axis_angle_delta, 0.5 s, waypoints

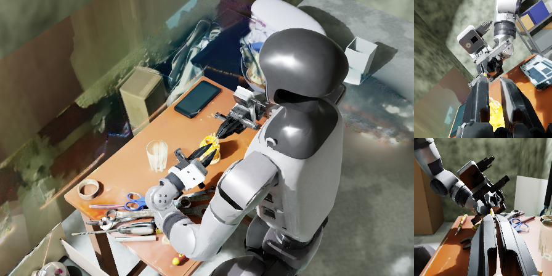R 200 -52 130, -1 99 16, 100 1 0, 2. L 192 -5 128, -12 -98 13, -77 1 -64, 12. Camera -278 606 1049, 41 -52 -75, -79 -61 -1

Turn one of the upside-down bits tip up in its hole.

right position: -0.3 0.0 -0.1; rotation: 0.61 0.77 -0.20 0.9; gripper: 0.0
left position: 0.8 -0.7 -0.2; rotation: 0.64 -0.05 0.76 3.2; gripper: 1.2
